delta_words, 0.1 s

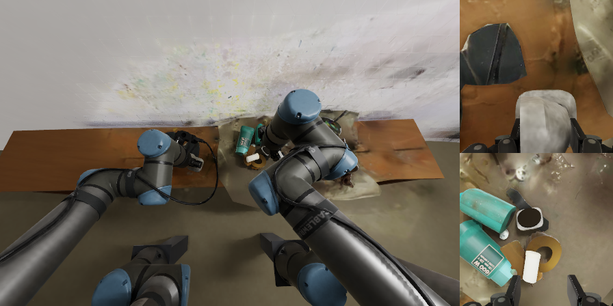R 153 561 216, 4 100 7, 48 4 -88, 51. L -162 663 188, 13 99 11, 94 -9 -32, 49. Camera 757, 1 94 34, 100 -1 0

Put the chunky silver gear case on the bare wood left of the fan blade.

R left 31 down 54 away 10 tipnear 4 cw 11 tipleft 3 open 1 L left 69 away 14 ccw 1 close 41
